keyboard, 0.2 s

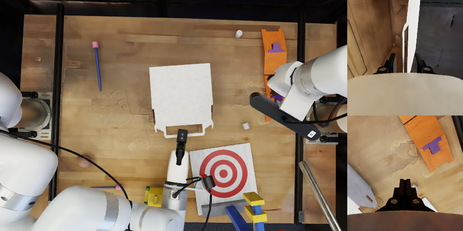R 300 658 93, 0 100 1, 86 0 -50, 0. L 31 754 -40, 13 20 97, -2 -98 21, 30. Camera 860, 0 100 3, 100 0 0

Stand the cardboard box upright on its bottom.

L> d3 f2 w23 x1
